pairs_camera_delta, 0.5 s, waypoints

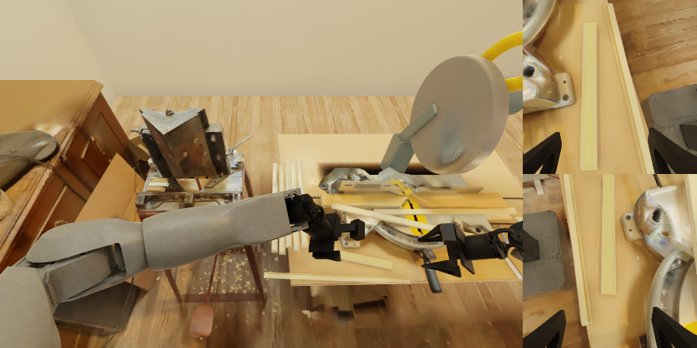R 436 210 688, -64 33 69, 21 -80 57, 68. L 207 198 704, 59 57 57, -22 79 -56, 68. Base. Head 0 56. Camera 823, 1 -58 -81

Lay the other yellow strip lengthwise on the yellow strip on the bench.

R: position x=+0 y=+0 z=+0 rotation rx=+0.0 ry=+0.0 rz=-0.1 grip=+1 | L: position x=-48 y=+6 z=-32 rotation rx=-0.9 ry=+0.8 rz=-1.4 grip=+2 | base forward=+0 left=+0 turn_left=+0.0
